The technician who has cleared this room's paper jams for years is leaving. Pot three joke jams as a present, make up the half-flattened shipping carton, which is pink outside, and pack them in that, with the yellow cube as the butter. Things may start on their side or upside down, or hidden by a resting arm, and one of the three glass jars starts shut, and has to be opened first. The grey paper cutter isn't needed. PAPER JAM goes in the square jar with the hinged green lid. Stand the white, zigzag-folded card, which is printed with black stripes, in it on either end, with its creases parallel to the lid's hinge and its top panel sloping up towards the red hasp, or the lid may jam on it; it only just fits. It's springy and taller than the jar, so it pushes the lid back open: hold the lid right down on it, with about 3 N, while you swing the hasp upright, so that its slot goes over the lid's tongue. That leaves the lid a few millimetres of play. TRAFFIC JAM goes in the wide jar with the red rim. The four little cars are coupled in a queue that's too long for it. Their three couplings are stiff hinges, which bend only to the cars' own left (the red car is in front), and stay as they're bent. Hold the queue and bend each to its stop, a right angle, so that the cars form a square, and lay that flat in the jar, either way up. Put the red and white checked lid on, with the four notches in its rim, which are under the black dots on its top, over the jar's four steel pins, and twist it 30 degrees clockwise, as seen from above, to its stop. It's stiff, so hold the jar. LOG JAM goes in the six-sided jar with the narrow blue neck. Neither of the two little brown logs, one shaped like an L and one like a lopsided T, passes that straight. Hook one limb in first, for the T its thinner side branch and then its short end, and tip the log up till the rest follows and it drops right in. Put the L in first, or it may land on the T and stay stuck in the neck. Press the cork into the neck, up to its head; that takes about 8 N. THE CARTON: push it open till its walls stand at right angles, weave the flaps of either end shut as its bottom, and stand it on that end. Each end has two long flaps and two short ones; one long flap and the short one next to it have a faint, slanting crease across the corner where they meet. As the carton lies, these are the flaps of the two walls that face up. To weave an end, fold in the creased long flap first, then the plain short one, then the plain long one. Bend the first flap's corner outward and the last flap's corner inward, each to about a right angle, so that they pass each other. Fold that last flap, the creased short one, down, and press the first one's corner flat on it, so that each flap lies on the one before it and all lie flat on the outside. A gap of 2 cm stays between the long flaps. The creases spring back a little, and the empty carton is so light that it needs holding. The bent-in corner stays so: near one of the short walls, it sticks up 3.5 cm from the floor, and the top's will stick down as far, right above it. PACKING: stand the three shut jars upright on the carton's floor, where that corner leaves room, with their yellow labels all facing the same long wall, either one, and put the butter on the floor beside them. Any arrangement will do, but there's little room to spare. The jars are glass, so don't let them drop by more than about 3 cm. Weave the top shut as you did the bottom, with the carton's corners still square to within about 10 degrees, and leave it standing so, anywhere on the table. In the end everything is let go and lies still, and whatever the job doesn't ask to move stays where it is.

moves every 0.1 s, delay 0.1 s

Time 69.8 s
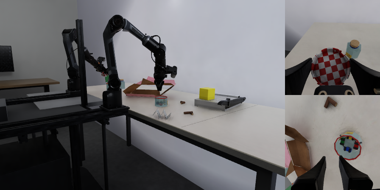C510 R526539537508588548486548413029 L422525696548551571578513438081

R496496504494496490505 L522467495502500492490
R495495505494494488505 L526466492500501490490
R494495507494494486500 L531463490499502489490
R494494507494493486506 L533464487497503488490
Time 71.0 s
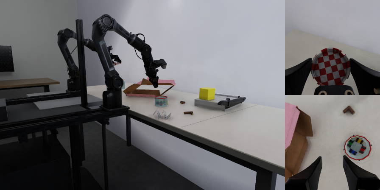C510 R520534545529586541521536409046 L449503684565548560574479437081

R495492509501493487506 L528479476491505492490
R494491511502492485500 L532478471489506492490
R493490513503491484507 L532480468487506492490
R493489514504491483507 L531484466485506492490
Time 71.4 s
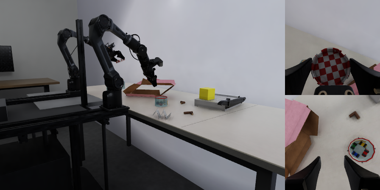C510 R517533548537582544533533412055 L458498675571549550569465436081

R494489513504492485500 L527488470486506494490
R493487514506491485508 L526489469485507494490
R492486516507489485507 L526489466485508495490
R493488514506490486500 L523490470488508496490
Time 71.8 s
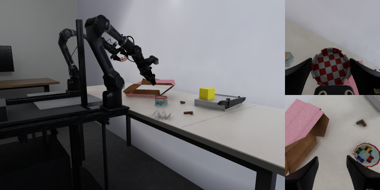C510 R515530552543574551546531417064 L466495665577552536562449441081

R491487516508490486508 L522491467487508496490
R489486518510489486508 L522492464485509497490
R490487516509491489500 L519493470488508497490
R489485517510489488509 L518494467487509497490
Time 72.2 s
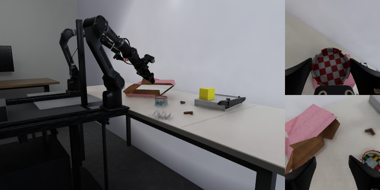C510 R512528556546564561558530424072 L473494654581555520556437446081

R486483520511488487509 L518495464485510497490
R488485517509490489500 L515495470488508498490
R486484519511488489510 L515496467487509498490
R484482522513487488509 L515497463485510499490
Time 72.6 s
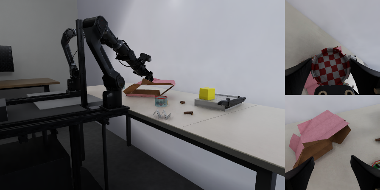C510 R509524561545554571569529434086 L477494644583556505551428453081

R486485518511489491500 L512497470489508499490
R484483520512488492510 L511498467487509499490
R480482523513485493510 L512499463484510499490
R476481527516482494505 L512501457481512499490
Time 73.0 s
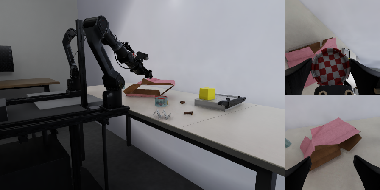C510 R504519567540541582580529447098 L481494634582555488548421462081

R473481530516480496500 L511502454479513500490
R472481530516479500500 L508503454479512500490
R472481528515479502500 L507505455479512501490
R473480526515478505500 L505508457479511502490
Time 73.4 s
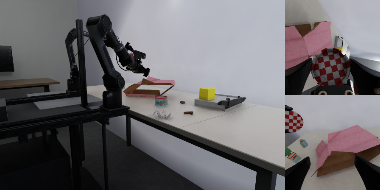C510 R497515576522526594589534469099 L484496620580550466545413478081

R474478526514478506500 L502513458478511503490
R476480523512479507500 L500516461478510505490
R478483519509481506500 L499516467481508505490
R483487513507485505500 L499513475485506504490
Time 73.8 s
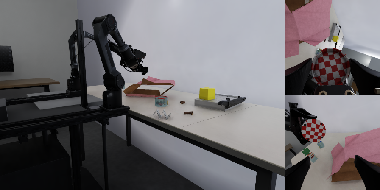C510 R490510584500515599590543493099 L485501608573544447549413496081

R487490509506489504500 L499512481488504503490
R490492506505492503500 L499511485489503503490
R492493504504493503500 L498511487490503502490
R493493504503494502500 L498509488492503502490
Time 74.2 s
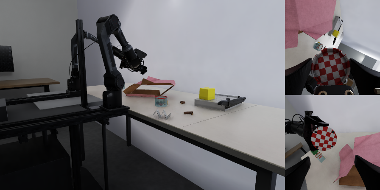C510 R488508587491512599589546502099 L485505604570539441553415506081

R493494503503495502500 L498507489493502502490
R494494502502496501500 L498507491494502502490
R495495501502497501500 L498507492494502502490
R496495501502498501500 L498508492493502502490
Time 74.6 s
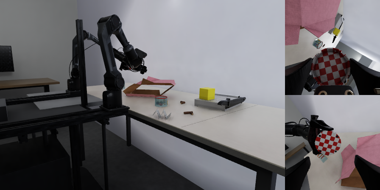C510 R487507587488511599588547505099 L485508603569537438556418512081

R496496500 L497505493495502500490
R496496500 L497502494497502499490
R496496500 L498499495
R496496500 L498499496
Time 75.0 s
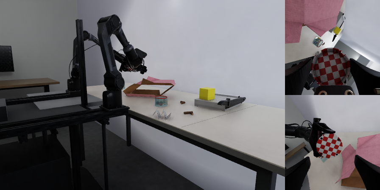C510 R487507587488511599588547505099 L485509602568536436557419515081

R496496500 L498499496
R497496500 L498499496
R497498500 L498499496
R498498500 L498499496
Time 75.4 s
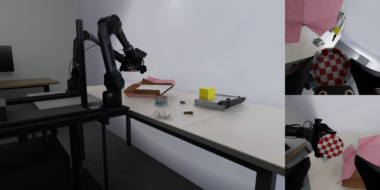C510 R487507587488510599588547506099 L485509602568536436557419515081

R498498500 L498499496
R498499500 L498500497
R498499500 L499500498
R498498500 L499500498
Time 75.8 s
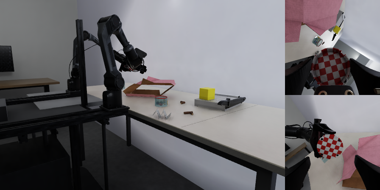C510 R486507587488510599588548506099 L485509601568535435556419515081

R498498500
R498499500
R498499500
R498499500
R498499500
R497498507
R496498514501499499500
R496498522
R498499525
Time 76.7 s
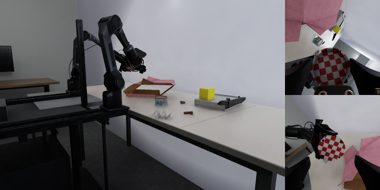C510 R485506591486508599588547509099 L485509601568535435556419515081

R499500524
R500500516499501499500
R500501514
R500501513
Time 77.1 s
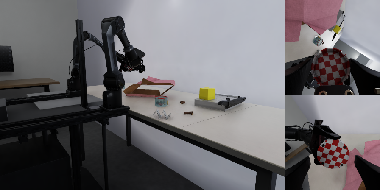C510 R484506597486508599588547509099 L485509601568535435556419515081

R501501512
R500501511
R500501508
R500501508500500498500
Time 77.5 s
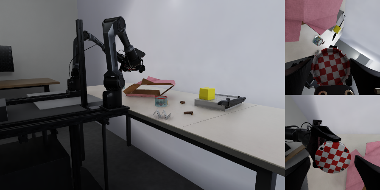C510 R484506600486509599588547508099 L485509601568535435556419515081

R500501509
R500501510
R500501507
R501501504
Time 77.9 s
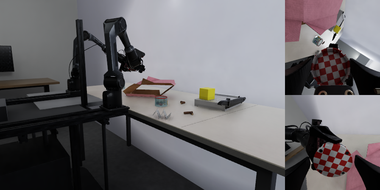C510 R484506603485508599588546509099 L485509601568535435556419515081

R501500502
hold
hold
R501500501499501500460
R501500501499501500460
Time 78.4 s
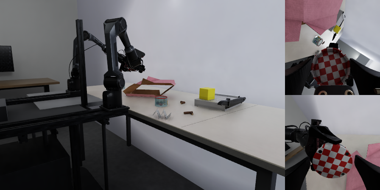C510 R484506603486509599588546509084 L485509601568535435556419515081

R500500501500501500460
R501500501500501500460
R501500501500501500460
R501500500500500500460
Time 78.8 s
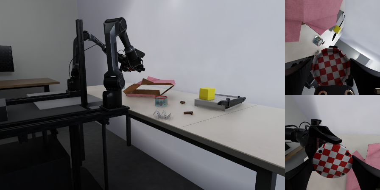C510 R484506603486509599588546509081 L485509601568535435556418515081

hold
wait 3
L500500500500500501520
L500500500500500500520
L500500500500500500513
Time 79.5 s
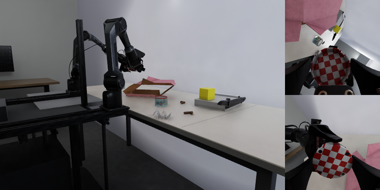C510 R484507603486509599588546509081 L485509601568535435556419515097

hold
hold
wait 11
L494497507
L488494513
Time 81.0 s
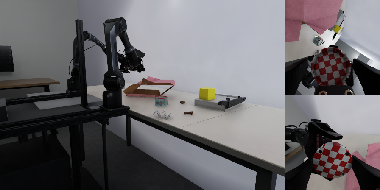C510 R484506603486509599588546509081 L484509601568534435556419515098

R503503494497504500490 L480491520
R507507488494508500490 L475489525
R512512479490513500490 L480494516505502502500
R517516472487516500490 L486499506510504502500
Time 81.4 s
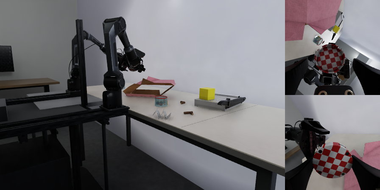C510 R486508601492514599589546501081 L478506608568535435556418514098

R519518467485518501490 L497507494516507502500
R520520465484519502490 L505509488520508501500
R520521464484519503490 L510512484522508500500
R521522463484519504490 L513514484523507500500
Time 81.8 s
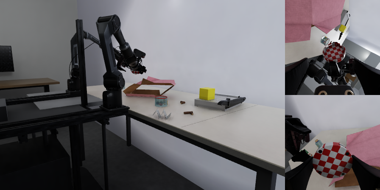C510 R492513590512530595586545475081 L477509604560548436558419493098

R520521462484519505490 L514514485523507499500
R519521462484519506490 L515515486524506498500
R518521463484518507490 L516516486523506497500
R518521463485518508490 L517517486523506496500
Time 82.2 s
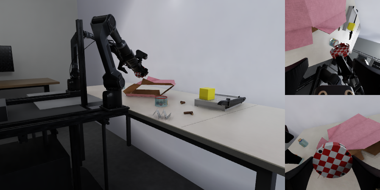C510 R500519579529546584575543450081 L480513597554562443554423467098

R514518469487515508490 L518517486523506494500
R511514475490512507490 L519516485523506493500
R510509480492510505490 L520516484522507492500
R509506483493510504490 L521515484522507491500
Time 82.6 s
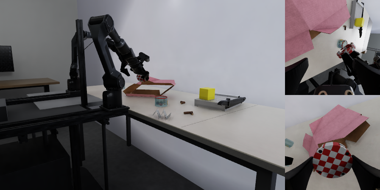C510 R503525570535559572564541435081 L483519591552572454545431443098

R512508479492513506490 L521514483521507489500
R514511474490516508490 L521513483521507488500
R516512470488517509490 L522512482520508486500
R516513469486517510490 L523512481519508486500
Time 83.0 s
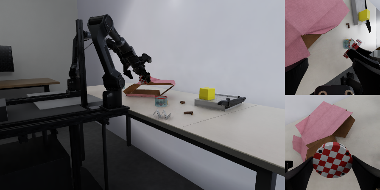C510 R507527563541569560551538422081 L488525585554576465532443424098

R514514470486517512490 L523511479518509485500
R512516471486518513490 L524511478517510484500
R511516472487517513490 L524510476515511483500
R511515472487517514490 L524510475514512482500
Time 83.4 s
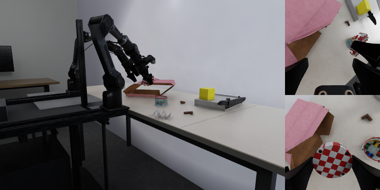C510 R512531555541581542530531410081 L492531578559576472514456411098

R510514473488517515490 L524509473513513481500
R508514474488517515490 L524509472512514481500
R507514474488516515490 L523510470511515481500
R507513475489517516490 L523510469510516481500
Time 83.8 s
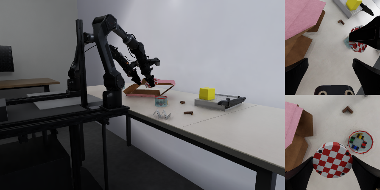C510 R517535547535591524508522403081 L498537570566570473494469405098

R506513475490517517490 L523509468509516480500
R505512476490517517490 L523507467509517480500
R504512477491516517490 L522507466507517480500
R503511477492516517490 L522507465506518479500
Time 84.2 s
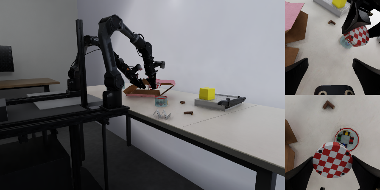C510 R520538540522597509486512402081 L504544562572562468472483405098

R501512481493513514490 L521507465504518480500
R499512485494509511490 L519505467502517482500
R498510489496506508490 L515501472500514486500
R497510493497505505490 L512499475498512488500
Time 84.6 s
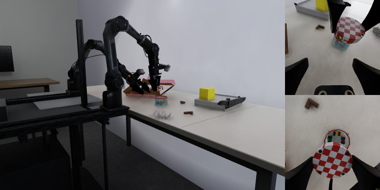C510 R522541536512599501474505404081 L509549553574553458454495412098

R497509495498503503490 L511497478496511490500
R497509496 L510497481496510491500
R496509496498501501490 L509496485496508492500
R496509496 L508496488496507493500
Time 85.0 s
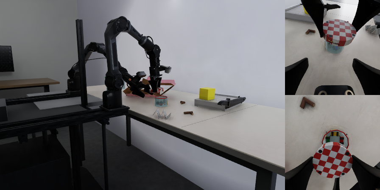C510 R522543535511599501472504404081 L511551547572547450444498417098

R496508496 L508494491496504495500
R496506496 L507494492496504495500
R495505496 L507494490497505494500
R495505496 L508495490496506494500
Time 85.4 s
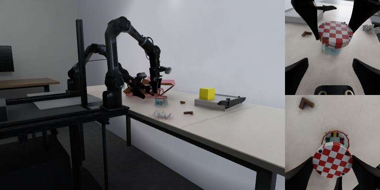C510 R522544535512599500471504404081 L512552545571545446440499420098

R495504496 L507495492496504495500
R495504496 L505493494496503496500
R495504496 L504492496496502497500
R495504496 L504491496497501497500
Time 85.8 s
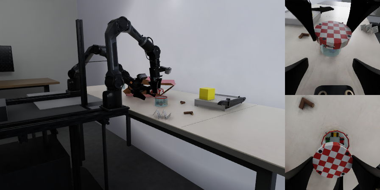C510 R522544535512599500471504404081 L513553544570543444438500422098

R495504496 L504492496497501497500
R496504496 L504492496497501497500
R497502497 L504492497497501498500
R498501498 L504492497497501498500
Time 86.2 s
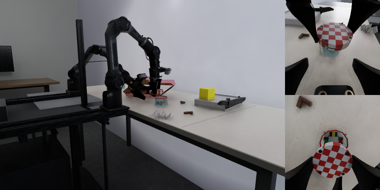C510 R522545534511599499471502404081 L513553544570543444438500422098

R498501499 L504492497497501498500
L504493497497501498500
L503493497497501498500
L503493497497501497500
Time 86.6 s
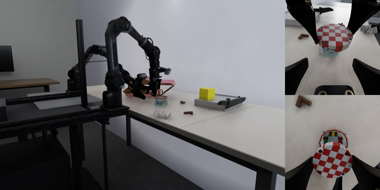C510 R522545534511599499471502404081 L513553544570543443438499422098

L503493498497500498500
L503493498497501498500
L503494498497501498500
L503494498497500498500
L503493497497501497500
L503494497497501498500
L503493497497501498500
R504503498500500498490 L503493497497501498500
R508507496499501496490 L503494497497501497500
R511509495499501495490 L503493497497501497500
R513510496499500494490 L503493497497501498500
